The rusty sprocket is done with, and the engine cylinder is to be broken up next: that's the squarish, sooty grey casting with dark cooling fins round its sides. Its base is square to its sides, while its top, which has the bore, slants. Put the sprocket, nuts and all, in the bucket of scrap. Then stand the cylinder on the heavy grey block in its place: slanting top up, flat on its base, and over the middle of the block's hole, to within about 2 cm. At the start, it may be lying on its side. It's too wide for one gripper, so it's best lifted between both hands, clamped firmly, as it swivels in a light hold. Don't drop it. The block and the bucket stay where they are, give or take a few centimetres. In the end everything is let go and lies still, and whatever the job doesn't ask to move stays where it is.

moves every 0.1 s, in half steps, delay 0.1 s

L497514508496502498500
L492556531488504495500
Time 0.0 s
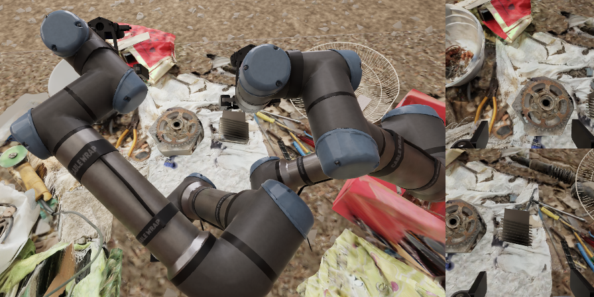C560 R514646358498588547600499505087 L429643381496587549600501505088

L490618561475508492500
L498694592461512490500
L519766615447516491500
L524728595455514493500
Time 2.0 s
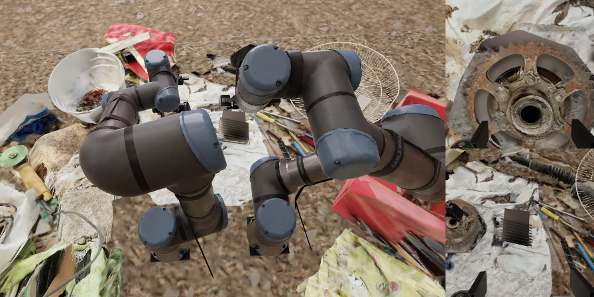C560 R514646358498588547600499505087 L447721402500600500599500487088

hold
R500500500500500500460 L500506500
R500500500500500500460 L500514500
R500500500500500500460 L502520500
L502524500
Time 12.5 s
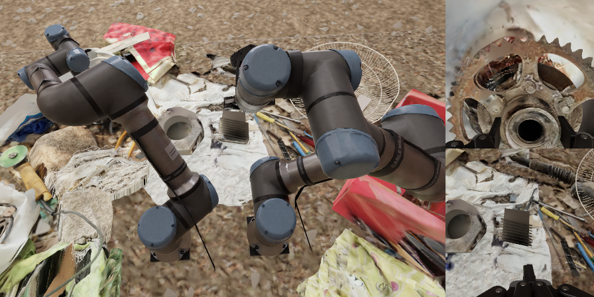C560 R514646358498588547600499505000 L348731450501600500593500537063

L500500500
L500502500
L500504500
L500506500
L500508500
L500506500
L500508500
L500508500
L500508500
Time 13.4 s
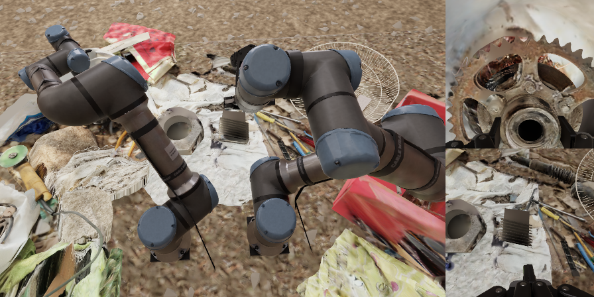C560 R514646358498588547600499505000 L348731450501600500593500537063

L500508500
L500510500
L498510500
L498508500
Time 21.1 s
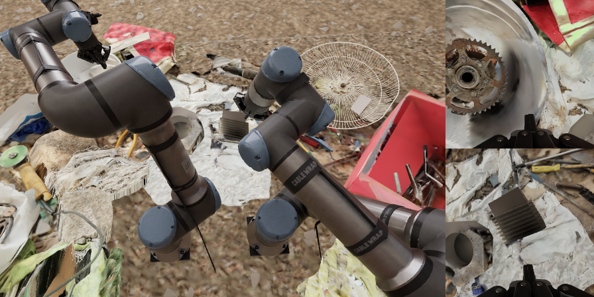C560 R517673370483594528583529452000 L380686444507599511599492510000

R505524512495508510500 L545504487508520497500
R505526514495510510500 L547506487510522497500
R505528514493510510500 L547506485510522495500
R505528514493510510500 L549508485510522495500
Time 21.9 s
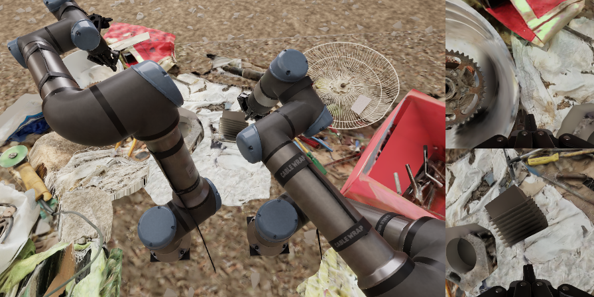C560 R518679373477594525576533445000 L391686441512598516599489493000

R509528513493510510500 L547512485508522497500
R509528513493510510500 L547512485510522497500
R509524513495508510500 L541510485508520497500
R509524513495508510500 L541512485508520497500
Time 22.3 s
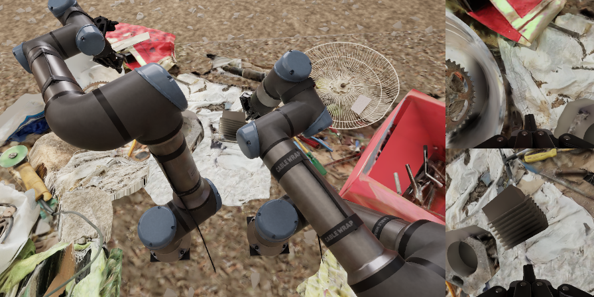C560 R519682375474594523573535441000 L396687439514597519598489483000

R509524513495508510500 L543512485508520497500
R511526513495508510500 L545512485508520497500
R511526513495510510500 L547514483510522495500
R513526515495510510500 L547514483510522495500
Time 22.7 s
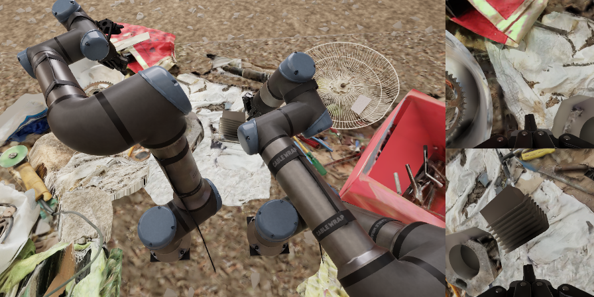C560 R520685376471593522569537438000 L401689437517596521596489475000

R511524513495510508500 L543514485508520497500
R513524513495508508500 L541514485508520497500
R513524513495508510500 L543514485508520497500
R513526513495508510500 L545514483508520497500
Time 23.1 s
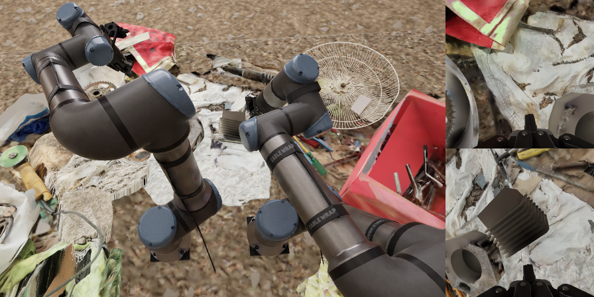C560 R521688378468592522565538434000 L406690436520595523593489466000

R515526515495510510500 L545514483510520497500
R515526515495510510500 L547514483510520497500
R515524513495510510500 L545514483510520497500
R515524513495508510500 L545514483510520495500
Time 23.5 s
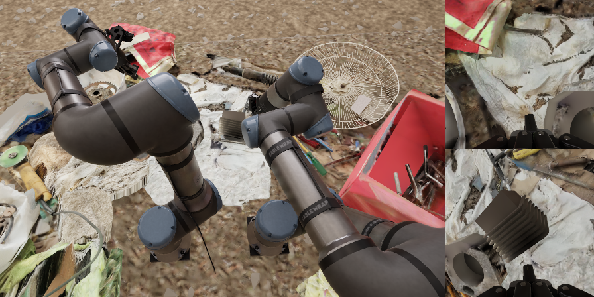C560 R523691380465591521561539431000 L411691434523594525590489458000

R515524513495508510500 L545512483510520495500
R515526513495508510500 L545512483510520495500
R515526515495508510500 L547512483510520497500
R515526515495510510500 L547514483508520497500
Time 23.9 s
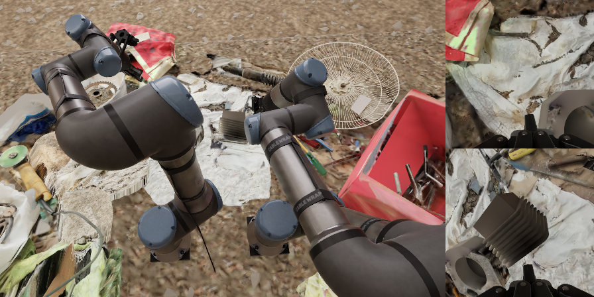C560 R525694381462590520556540428000 L417692432526593527586490450000

R517526515495510510500 L547514483508520497500
R513520511497508508500 L537512486506516498500
R513518511497506508500 L537512486508516497500
R513518511497506508500 L537510486508516497500
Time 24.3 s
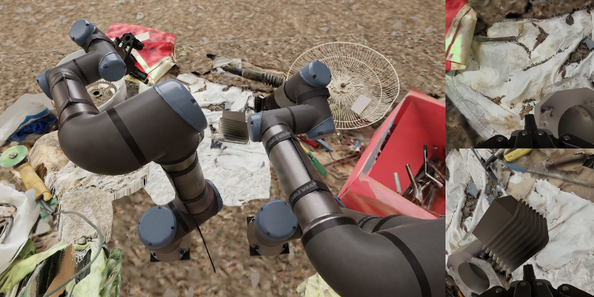C560 R527696383459589520552541425000 L422694430529592528582491443000

R515520511497508510500 L541512485508516497500
R515522513497508510500 L545512483510518497500
R515524513497508510500 L547512483510518495500
R517524513497508510500 L547512483510520495500
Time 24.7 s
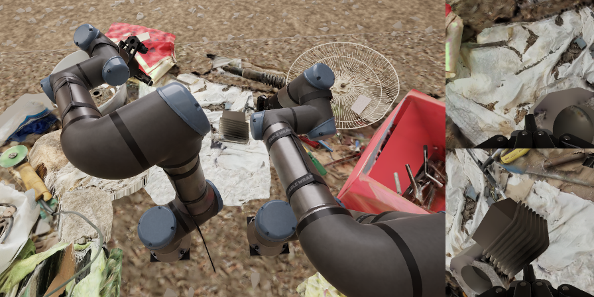C560 R528699385456588520548541423000 L426695428532590529578493438000

R513520511497506508500 L539510485508516495500
R513520511497508508500 L539510485508516497500
R513520511497508508500 L539512485508516497500
R513522511497508510500 L541512483508516497500
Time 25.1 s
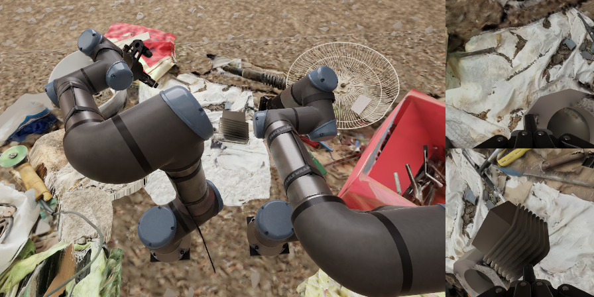C560 R530701386453586520544542421000 L431696427535589530573494432000

R515524513497508510500 L545514483510518497500
R515524513497508510500 L545514481510518495500
R515524513497508510500 L547514481510518495500
R513520511499508510500 L539512483508516497500
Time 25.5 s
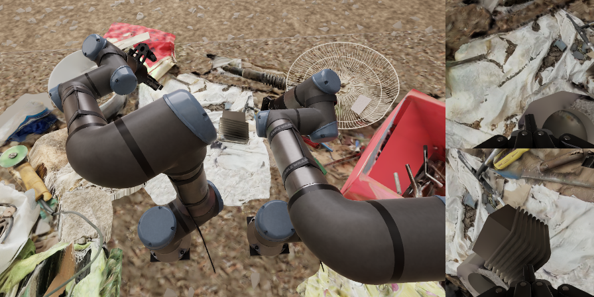C560 R531704388451585520539543419000 L436697425539587531568496427000

R513520511499508510500 L539512483508516497500
R511520511499508510500 L541512483508516497500
R511522511497508510500 L543514483510516497500
R511524513497508510500 L545514483510518495500
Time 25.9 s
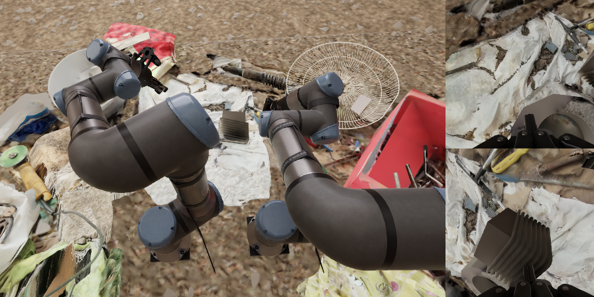C560 R533706389448583521535544417000 L441698423542585531563498422000

R511524513497508510500 L545516481510518495500
R513524513497508510500 L547516481510518495500
R511520511497506510500 L539514483508516497500
R509520511497506510500 L537514484508516497500
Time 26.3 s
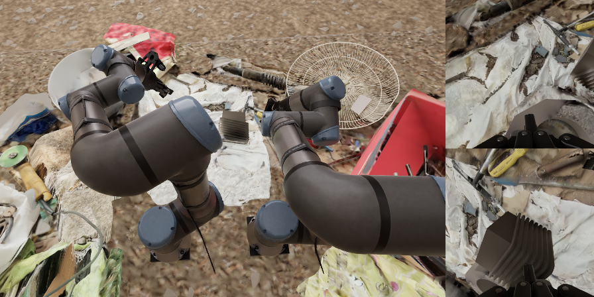C560 R534709391445581522530544415000 L446700421545583531557500418000

R507522512497506510500 L537516484510516497500
R507522512497506510500 L541518483510516497500
R507524512497508510500 L543520483510518497500
R507524512497508512500 L545520481510518497500
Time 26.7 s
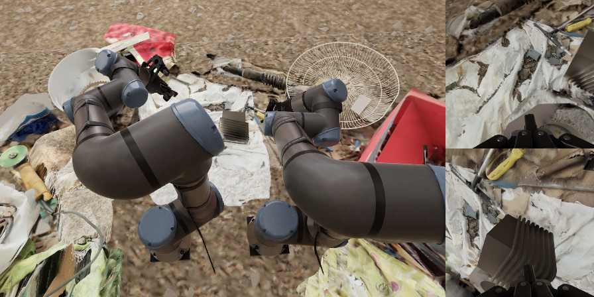C560 R535711392442579522526544414000 L451701419548582532551503414000

R507526514497508512500 L545520481510518495500
R507520510497506510500 L535516484508516497500
R505522510497506510500 L535518484508516497500
R503522510497506510500 L535520484508516497500
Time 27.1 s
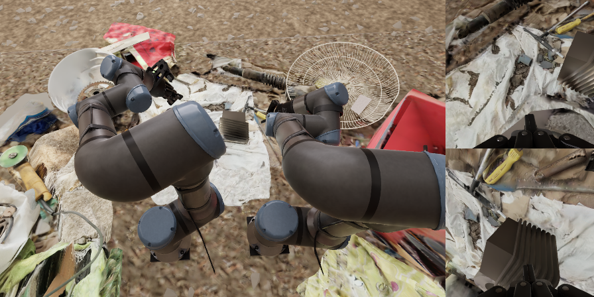C560 R536714394440576523522544413000 L456703417551580531545506411000

R503524512497506510500 L537524484510516497500
R501524512497508510500 L539524481510518497500
R501526512495508512500 L541526481512518497500
R501526512495508512500 L541526481512520497500
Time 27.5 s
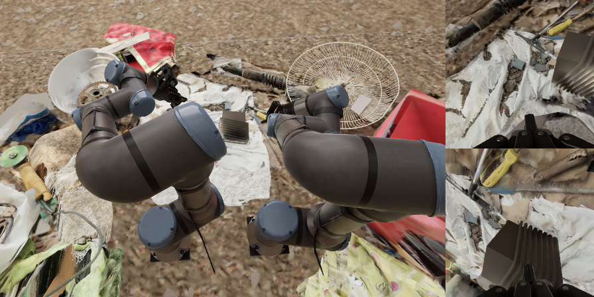C560 R536717395437574524517543412000 L460706416554578531538509408000

R501520510497506510500 L533522484508516497500
R499520510497506510500 L531522484508516497500
R499520508497504510500 L531524484508516497500
R497522510497506510500 L533528482508516497500
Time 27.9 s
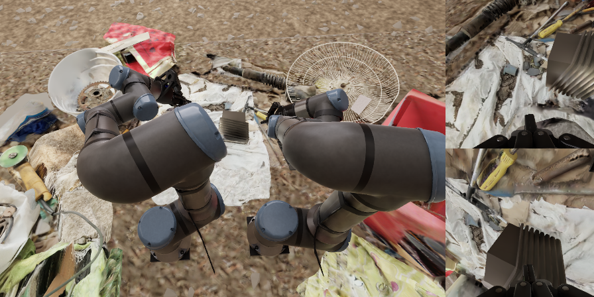C560 R536719396434571524513543410000 L464708414557577530532513406000

R497524510495506510500 L535530482510518497500
R495526510495506512500 L537532480510518497500
R495526510495506512500 L537534480510518497500
R495522508497504510500 L531528484508514497500
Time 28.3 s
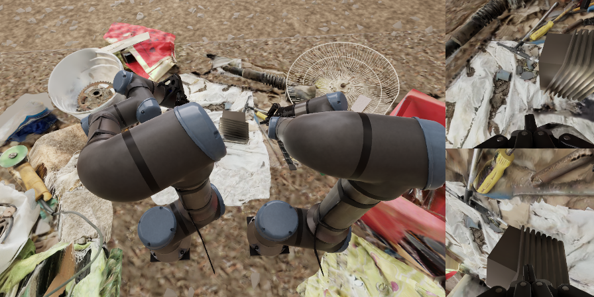C560 R536722398432569525509541409000 L468711412560575529525517405000

R494522506497504510500 L531528484508514497500
R494522506495504510500 L529528482508516497500
R492522507495504510500 L531532482508516497500
R492524507495504510500 L533534480510518497500
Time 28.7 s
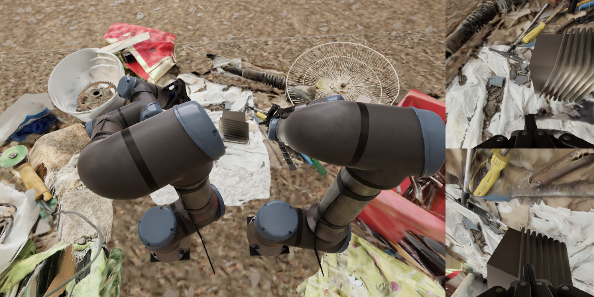C560 R535725399429566525506540409000 L472714410562573528519520404000

R490524507495504510500 L533534480510518497500
R490524507495504510500 L533534480510518497500
R492520507495504510500 L527528482508514497500
R494518504497504508500 L525526482506514498500
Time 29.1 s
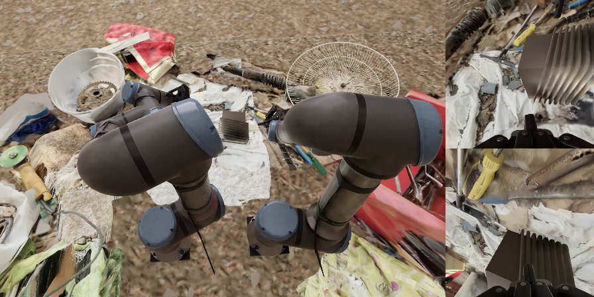C560 R534727399427564524503538408000 L475718408565572526512524404000

R494514504497504508500 L523526484506512498500
R494514502496504506500 L523524484506512498500
R494512502496502506500 L521524485506512498500
R494512502496502506500 L521522485506510498500
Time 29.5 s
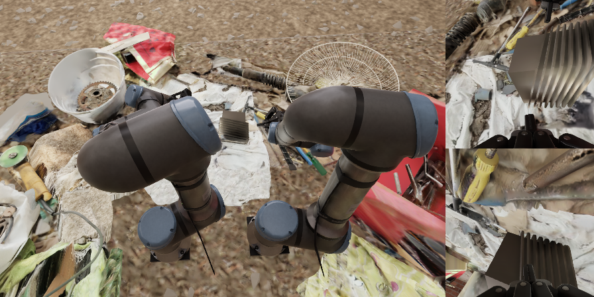C560 R533729400425562525500537407000 L478720406566570525507527404000

R496512502498502506500 L519522487506510498500
R496510502 L517520487504508498500
R496508502498502504500 L515518489504508500500
R496508500 L513516489504508500500
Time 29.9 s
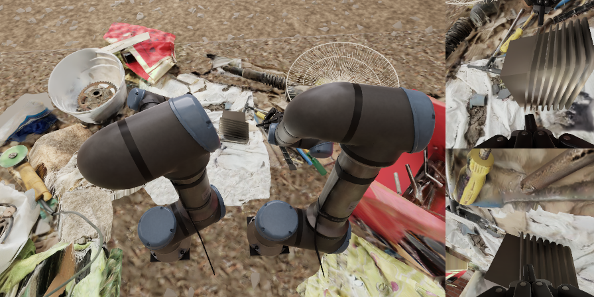C560 R532730400424560525498536407000 L480723405568569524503530405000

R498506500 L511514491502506500500
R498506500 L511514491502506500500
R498506500498500502500 L509512491
R498504500 L509512491502504498500
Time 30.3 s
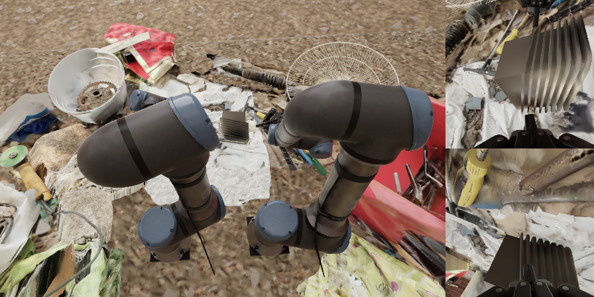C560 R532731400424560525497535406000 L481724404568569523501531405000

R498504500 L509510491
R498504500498500502500 L507510492502504498500
L508510493
L508510493
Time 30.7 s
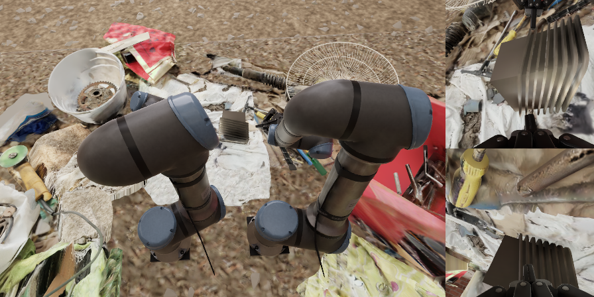C560 R532732400423559524497535406000 L482725403569569523499532405000

L508510493502504500500
R498502500500502502500 L508508493
L508508493
L506508494502504498500
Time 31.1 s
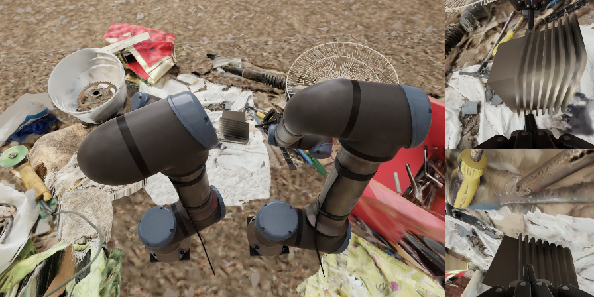C560 R532732400423559524497534406000 L483726403569569522498533406000

R500502500 L506508494
L506510494
R500502500 L506510494500504498500
R500502500498500502500 L506510494
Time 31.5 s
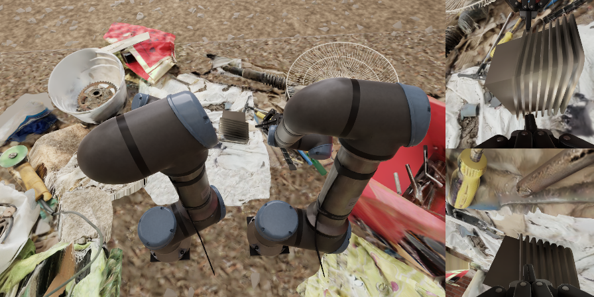C560 R532732401423558525496534406000 L484726402570568522497534406000

L506508496
L504506496
L504504496
L502504496
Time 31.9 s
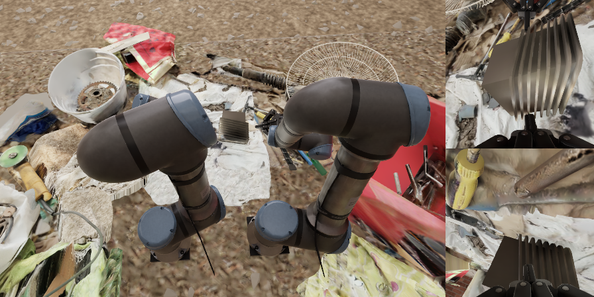C560 R532732400422558524496534406000 L484727402570568521496534406000

L502502496
L502502498
hold
hold
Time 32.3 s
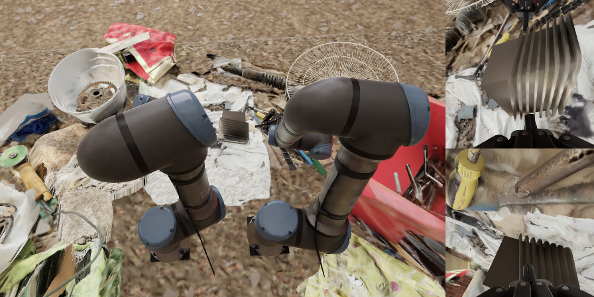C560 R532732401422558524496534406000 L484727402571568521496534406000

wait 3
R494504498 L504506500
R488510499 L510514499
R484514499 L514520499
R484514499 L512518499
R482514499 L514518499
R482514497 L514518499
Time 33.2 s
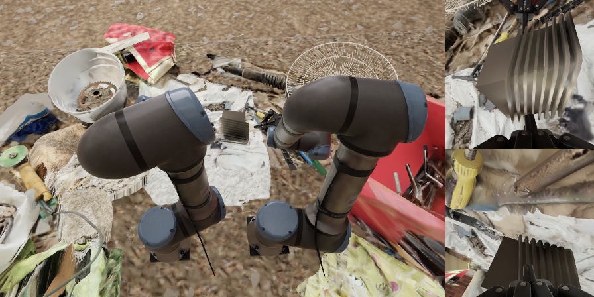C560 R530733401422558524496534406000 L486729401571568521496533406000

R482514497 L514520499502500502500
R482514497500498500500 L514520499
R486512497 L510516499
R488510499 L508514499
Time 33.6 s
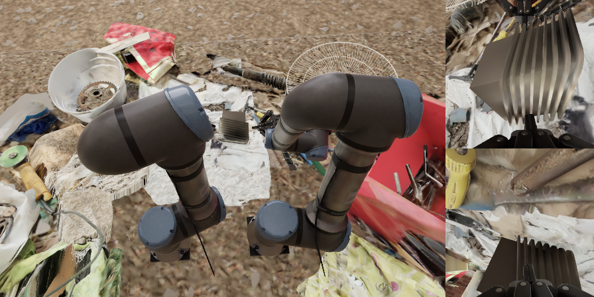C560 R528735401422558524496534406000 L487732401570568521496534406000

R488510499 L508512499
R488510499 L508512499
R488510499 L508512499
R488510499 L508512499
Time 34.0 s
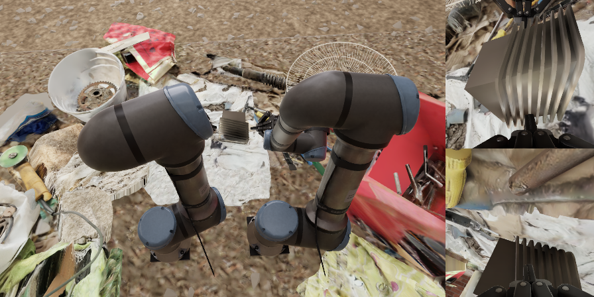C560 R527736401422558524496534406000 L488733401570568521496534406000

R490510499 L508512499
R490508499 L506510500
R492508499 L506508500
R494506498 L504506500
